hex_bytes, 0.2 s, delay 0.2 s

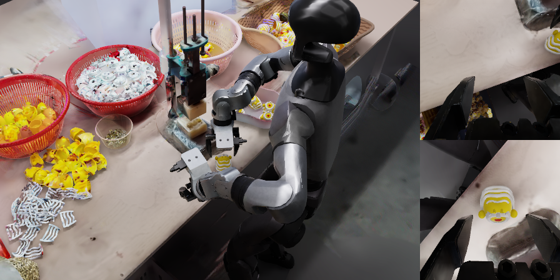R 36 958 848, 3 98 -18, -100 2 -5, 63. L -43 892 673, -30 77 57, 88 -1 47, 58. Camera 1004, 0 73 68, 100 0 0

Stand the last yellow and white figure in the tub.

7FB80883F80080080037D8008008008008008004C2
